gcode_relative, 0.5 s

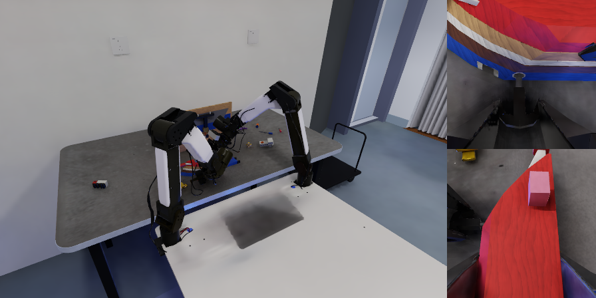R 304 7 48, 0 70 -71, 100 1 0, 54. L 240 57 16, 74 -7 -67, -1 -100 9, 30. Camera -577 430 666, 75 -43 -49, -50 -87 0

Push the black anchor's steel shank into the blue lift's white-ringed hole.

T1 G91 G1 X0.2 Y-0.1 Z0.0 A0.0 B0.0 C0.0 S13.3
T2 G91 G1 X10.4 Y-0.5 Z0.0 A-0.1 B0.0 C0.1 S23.4
